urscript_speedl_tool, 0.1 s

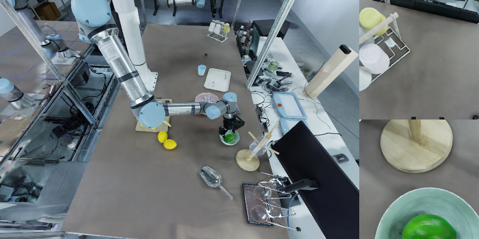R 347 945 546, 18 95 -26, -87 3 -49, 82. L 362 698 1850, 19 98 -5, 12 -7 -99, 30. Camera 1008, 0 81 58, 100 -1 0

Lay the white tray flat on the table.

speedl(in_tool([0.010, 0.062, -0.058, 0.32, -0.35, 0.35]), a=5) # right
rq_move(15) # right
speedl(in_tool([0.000, 0.000, 0.000, 0.00, 0.00, 0.00]), a=5) # left
rq_move(169) # left
